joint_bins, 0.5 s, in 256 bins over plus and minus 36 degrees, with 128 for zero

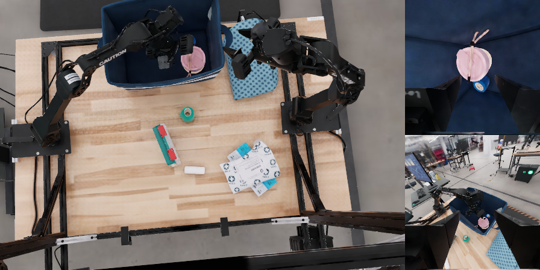R joints -10 75 119 -74 24 25, 121 -196 491, 55 70 -46, 71 -68 -18, 65. L joints 30 133 122 -52 14 124, 246 -43 136, 2 -50 -87, 13 86 -49, 62. Camera -298 -73 1479, 18 -2 -98, -9 -100 0

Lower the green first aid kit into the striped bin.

128 128 128 128 128 128 211 127 121 127 127 132 124 244
